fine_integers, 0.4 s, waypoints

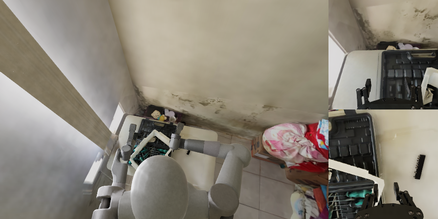R 384 -76 128, 28 -8 -96, -27 -96 0, 33. L 472 221 140, 82 -11 -56, -15 -99 -2, 70. Camera 26 -4 1269, 49 1 -87, 1 -100 -1
38396,-7560,12829,30396,-4193,4458,3330,47242,22148,14006,27241,-2215,14490,7040

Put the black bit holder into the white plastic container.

36709,-18953,6009,29856,-7067,3742,4096,47242,22148,14006,27241,-2215,14490,7040
